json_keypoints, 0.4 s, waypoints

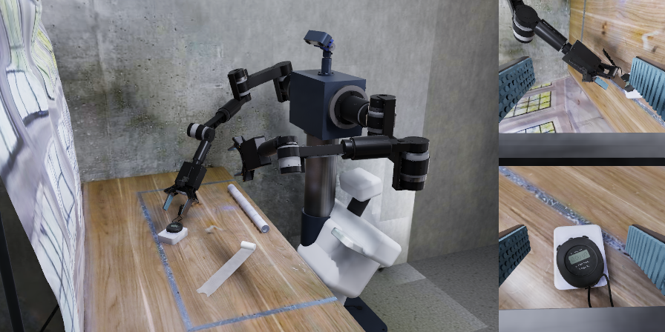R 666 75 105, 55 43 -71, 62 -79 0, 83. L 475 240 341, 18 -87 -45, -10 44 -89, 82. Camera 932 1684 880, -31 -88 -34, -94 34 0
{"right": {"points": [599.8, 23.7, 190.8, 634.2, 115.9, 105.1, 697.7, 35.0, 105.2]}, "left": {"points": [453.0, 344.3, 395.1, 469.6, 262.2, 295.2, 480.0, 217.1, 386.0]}}

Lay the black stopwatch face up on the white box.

{"done": true}
